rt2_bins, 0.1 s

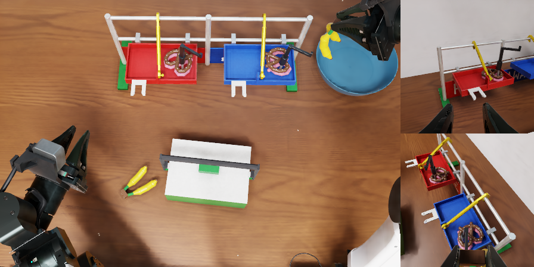R 436 -206 328, 41 72 -55, 88 -47 5, 20. L 257 257 239, 93 -36 -3, -36 -93 0, 24. Camera 28 32 901, 33 1 -94, 1 -100 -1

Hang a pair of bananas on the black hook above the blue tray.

0 130 129 126 130 127 129 234 128 128 128 128 128 128 186
